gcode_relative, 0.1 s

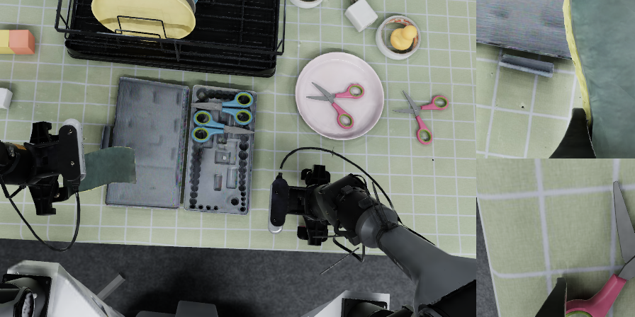R 202 -188 16, -1 0 -100, 100 -1 -1, 80. L 217 236 97, 5 -34 -94, -98 -19 2, 53. Camera 144 17 864, 16 -7 -98, 8 -99 9

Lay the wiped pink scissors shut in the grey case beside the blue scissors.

T1 G91 G1 X-0.3 Y-0.2 Z-0.2 A0.0 B0.0 C0.0 S80.7
T2 G91 G1 X0.0 Y0.0 Z0.0 A0.0 B0.0 C0.0 S12.8
